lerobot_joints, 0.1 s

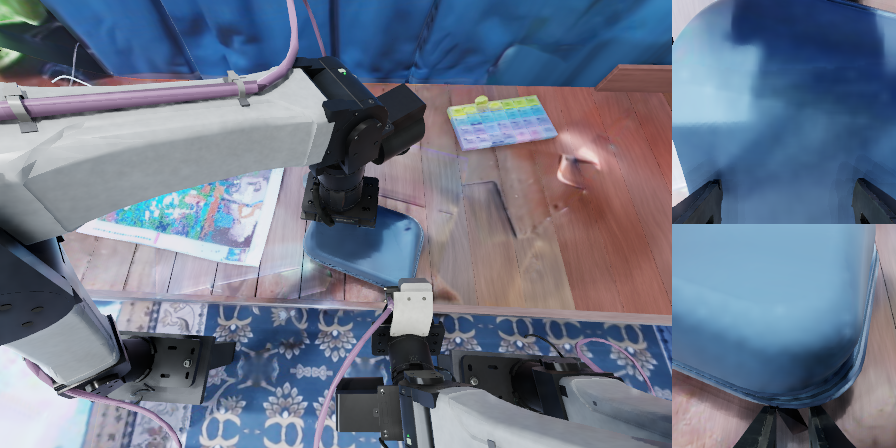R joints 95 96 29 -28 54 93, 120 -113 38, 81 2 -59, 6 -100 5, 14. L joints -53 119 97 -68 0 -48, 238 -10 100, -1 0 -100, -9 -100 0, 57. Camera 59 -21 529, 36 4 -93, 5 -100 -2
{"right_j1.pos": 94.9, "right_j2.pos": 96.0, "right_j3.pos": 29.5, "right_j4.pos": -28.2, "right_j5.pos": 53.8, "right_j6.pos": 92.6, "right_grip.pos": 15, "left_j1.pos": -53.2, "left_j2.pos": 119.5, "left_j3.pos": 97.4, "left_j4.pos": -67.9, "left_j5.pos": 0.3, "left_j6.pos": -47.9, "left_grip.pos": 64}

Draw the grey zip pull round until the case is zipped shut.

{"right_j1.pos": 94.8, "right_j2.pos": 96.2, "right_j3.pos": 29.2, "right_j4.pos": -25.4, "right_j5.pos": 53.2, "right_j6.pos": 92.4, "right_grip.pos": 14, "left_j1.pos": -53.3, "left_j2.pos": 120.4, "left_j3.pos": 95.6, "left_j4.pos": -65.9, "left_j5.pos": 0.1, "left_j6.pos": -47.5, "left_grip.pos": 64}
